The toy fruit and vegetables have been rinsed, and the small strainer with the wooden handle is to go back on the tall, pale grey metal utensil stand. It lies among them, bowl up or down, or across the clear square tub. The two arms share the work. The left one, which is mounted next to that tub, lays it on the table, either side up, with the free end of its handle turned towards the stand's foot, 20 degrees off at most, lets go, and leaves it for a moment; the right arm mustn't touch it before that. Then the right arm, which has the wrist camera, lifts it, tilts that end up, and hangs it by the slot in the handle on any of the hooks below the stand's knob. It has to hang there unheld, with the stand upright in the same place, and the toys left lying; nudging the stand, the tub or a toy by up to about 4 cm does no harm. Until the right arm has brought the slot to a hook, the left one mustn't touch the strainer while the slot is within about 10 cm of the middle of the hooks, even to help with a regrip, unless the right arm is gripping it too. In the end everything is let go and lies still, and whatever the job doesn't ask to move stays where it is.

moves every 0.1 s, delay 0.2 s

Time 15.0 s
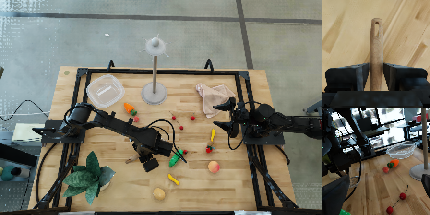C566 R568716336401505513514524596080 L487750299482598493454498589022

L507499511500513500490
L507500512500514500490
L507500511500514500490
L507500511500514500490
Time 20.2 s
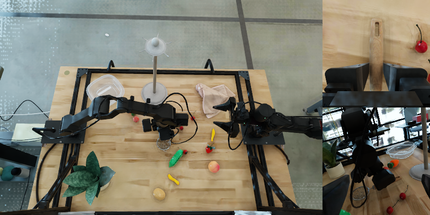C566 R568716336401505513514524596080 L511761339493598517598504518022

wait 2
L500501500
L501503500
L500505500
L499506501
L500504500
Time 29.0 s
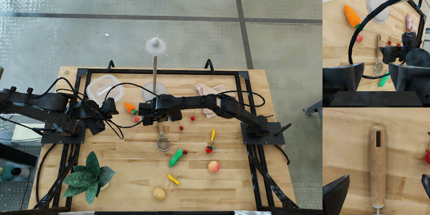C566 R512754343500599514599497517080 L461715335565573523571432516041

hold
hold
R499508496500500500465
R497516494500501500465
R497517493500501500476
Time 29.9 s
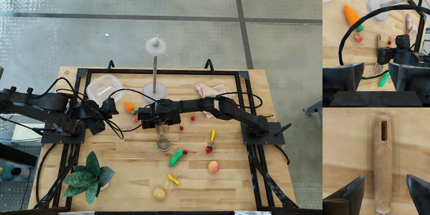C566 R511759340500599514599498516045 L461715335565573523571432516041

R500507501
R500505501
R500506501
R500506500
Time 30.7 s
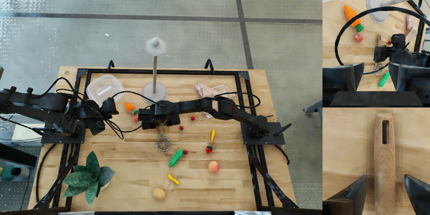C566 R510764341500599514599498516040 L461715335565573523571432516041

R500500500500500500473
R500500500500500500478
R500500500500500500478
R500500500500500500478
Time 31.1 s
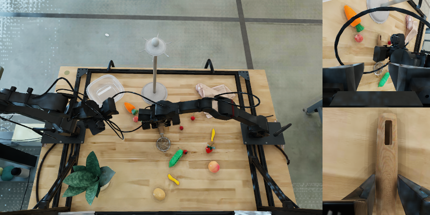C566 R511765341500599514599498516023 L461715335565573523571432516041

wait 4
R500495500501499500490
R500489500502499501490
R501476501505498503490
R501467503508497504490
R503463506511495506490
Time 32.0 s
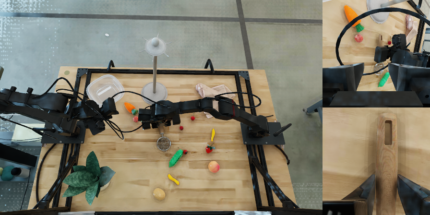C566 R511761341498599517599499517022 L461715335565573523571432516041

R505463508514494507490
R507466510516494509490
R509469512516494509490
R510471513516494509490
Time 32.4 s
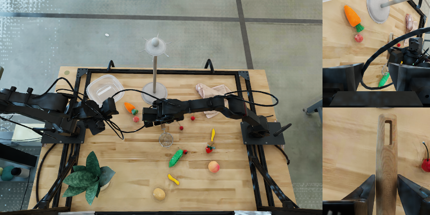C566 R512746344487593534597505525022 L461715335565573523571432516042

R509470513516493509490
R509470513516493509490
R509471513516493509490
R510471513517494508490
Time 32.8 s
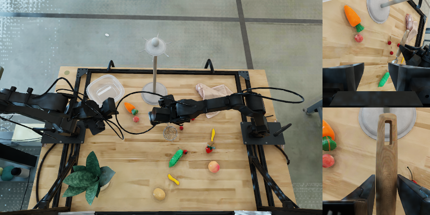C566 R515736348473583549593510535022 L461715335565573523571432516042

R509470513517494509490
R509470512516493509490
R509470512516493509490
R509470512516493509490
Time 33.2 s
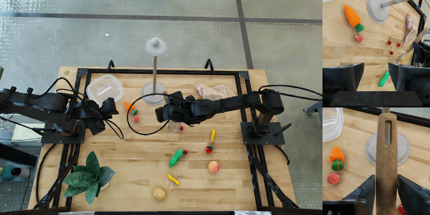C566 R518724353458566563588512546022 L461715335565573523571432516042

R510470513517494509490
R509470512517494509490
R510470513516494509490
R509469513516493509490
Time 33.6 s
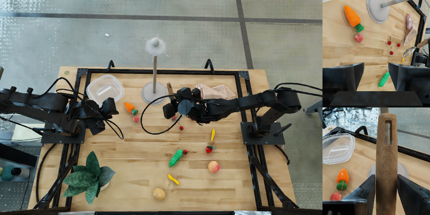C566 R522710359443541571580511558022 L461715335565573523571432516042

R508468514517493509490
R506467516517493509490
R505466518516493508490
R503465520516493509490
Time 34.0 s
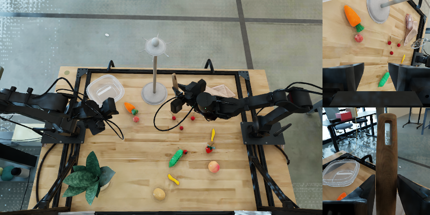C566 R525697365432517572573506568022 L461715335565573523571432516042

R502465520516493509490
R503468518515494508490
R503472515513495507490
R502481510509497505490
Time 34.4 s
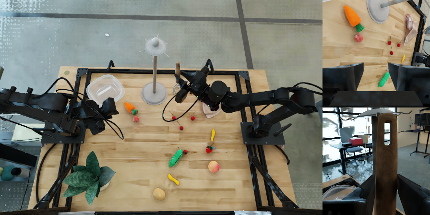C566 R526686372426496567567501574022 L461715335565573523571432516042

R501488506506498503490
R500495503503499501490
R500498501
hold
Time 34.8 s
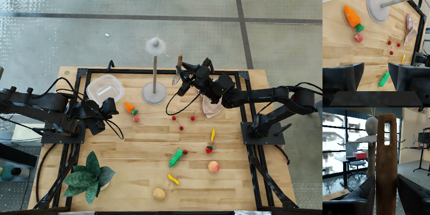C566 R526679376424484563564497577022 L461715335565573523571432516042

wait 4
R494503498
R489507497
R488507497
R491505498
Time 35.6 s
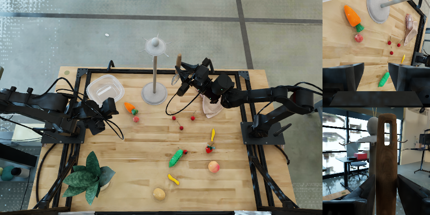C566 R524680375423484562563496577022 L461715335565573523571432516042

R494503498
R495501500
R495500502
R495501503
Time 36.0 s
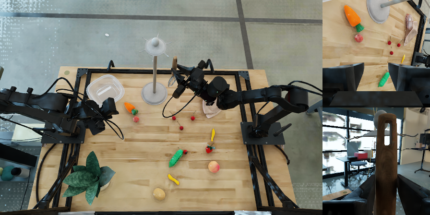C566 R521682375423484562563496577022 L461715335565573523571432516042

R496500503
R496501502
R495500502
R496500502
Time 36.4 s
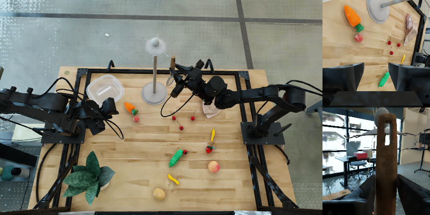C566 R519682376423484562564496577022 L461715335565573523571432516042

R498500501
hold
hold
hold
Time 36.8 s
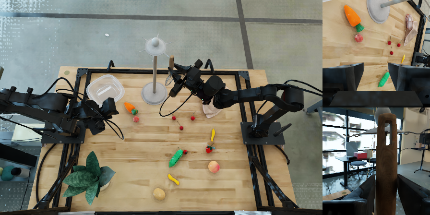C566 R518682376423484562564496577022 L461715335565573523571432516042

hold
R499499501
R499499502
R496498504
R493499505
R493500506
R494500505
R496499503
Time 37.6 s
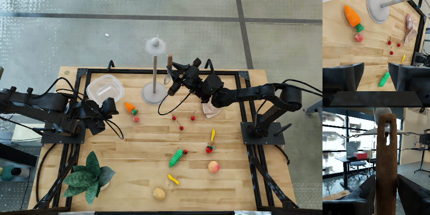C566 R516682378423484562564496577022 L461715335565573523571432516042

R496499502
R496500502
R496501503
R498502501
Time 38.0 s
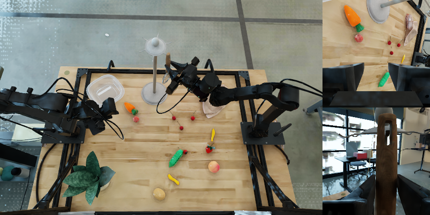C566 R515682379423484562564495577022 L461715335565573523571432516042

R500503500
R500504500
R500502500
hold
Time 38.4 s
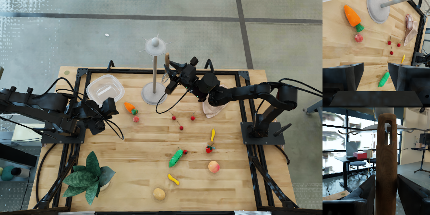C566 R514683380423484562564496577022 L461715335565573523571432516042

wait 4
R500501499500500500528
R500501500500500500528
R500500500500500500524
R500500501500500500506
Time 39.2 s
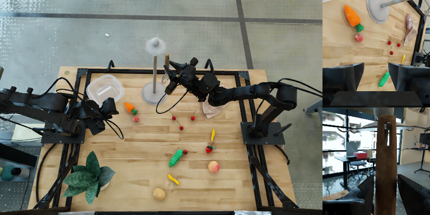C566 R514683380423484562564496577043 L461715335565573523571432516042

hold
hold
hold
R506500495
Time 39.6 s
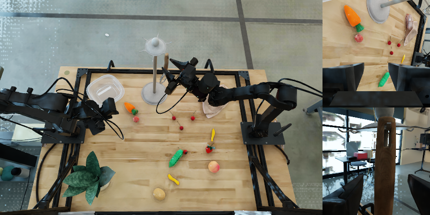C566 R514683380423484562563496577049 L461715335565573523571432516042

R511500490
R518498484
R521496483
R519496485
R515496489
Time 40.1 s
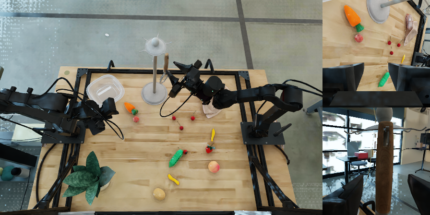C566 R519683375423484562563496578049 L461715335565573523571432516042

R512493492
R510493492
R508495494
R505497496
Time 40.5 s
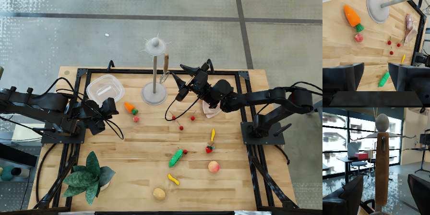C566 R525681371423484562563496577049 L461715335565573523571432516042

R505493497
R505487496
R503490497
R501496499
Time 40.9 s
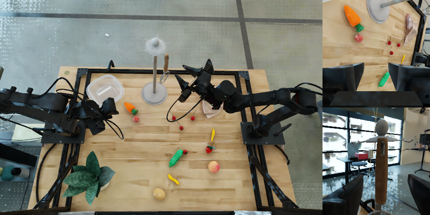C566 R527679369423484562563496577049 L461715335565573523571432516042

hold
hold
hold
hold
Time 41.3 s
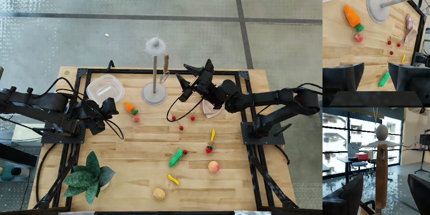C566 R527677368423484562563496577049 L461715335565573523571432516042

hold
hold
hold
hold
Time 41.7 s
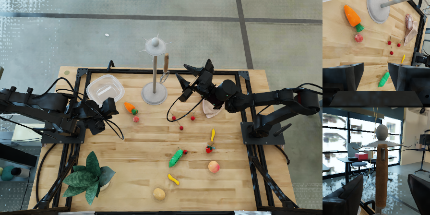C566 R527677368423484562563496577049 L461715335565573523571432516042

hold
hold
hold
hold
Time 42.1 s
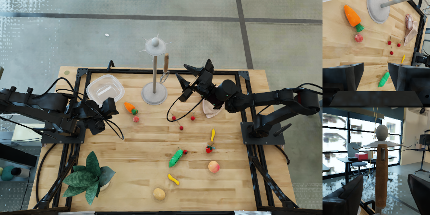C566 R527677368423484562563496577049 L461715335565573523571432516042

hold
hold
hold
hold
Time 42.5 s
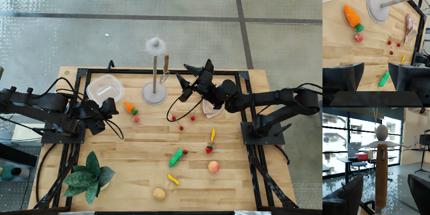C566 R528677368423484562563496577049 L461715335565573523571432516042

done
